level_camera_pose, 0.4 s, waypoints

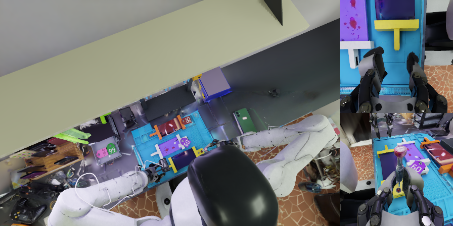R 196 1119 99, -97 16 -15, -16 0 99, 12. L -49 1168 -8, 52 82 24, 42 1 -91, 38. Camera 1228, 0 96 27, 100 0 0
R549780275403516485484500599012 L488792248552582524542501409038

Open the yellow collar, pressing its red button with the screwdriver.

R549780275403516485484500599000 L495802251552582524542501409037
